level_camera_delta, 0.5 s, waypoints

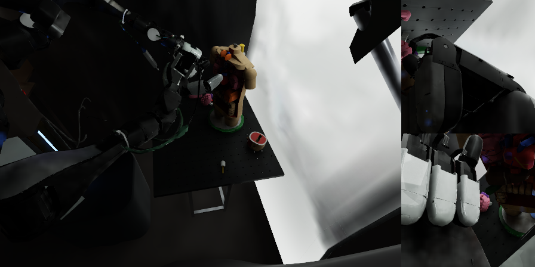R 24 340 548, 90 34 28, 34 -12 -93, 79, tips 46 133 77, 53 28 83, 28 80 14, 41 79 -2, 54 79 -14. L -54 537 796, 10 61 -79, 97 11 21, 53, tips 37 -114 76, 38 -34 79, 23 -73 15, 37 -72 0, 52 -72 -12. Camera 630, -1 76 65, 100 2 0

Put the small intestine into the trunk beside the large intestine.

R500500500500500500505t500499500i500501500 L519508513514507491498t500500500i500500500l500500500
